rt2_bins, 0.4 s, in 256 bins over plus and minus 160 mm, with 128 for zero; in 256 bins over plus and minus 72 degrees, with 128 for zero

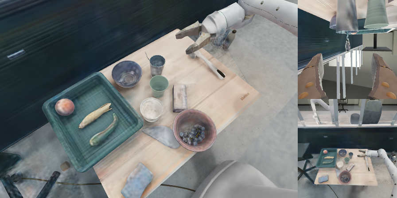R 648 -192 170, 34 88 -32, -93 37 3, 89. Camera 369 239 617, 34 -30 -89, -65 -76 0

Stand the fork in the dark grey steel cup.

1 128 128 128 128 128 128 111
